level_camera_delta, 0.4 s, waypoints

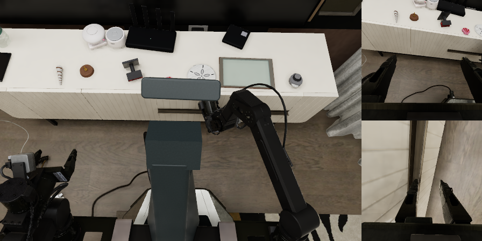R 165 1062 418, 23 85 47, 9 46 -88, 35. L -338 693 167, 3 41 91, 99 -14 3, 101. Camera 1069, 1 93 36, 100 -1 0

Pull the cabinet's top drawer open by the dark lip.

R503519471496500498499 L500500500500500500500
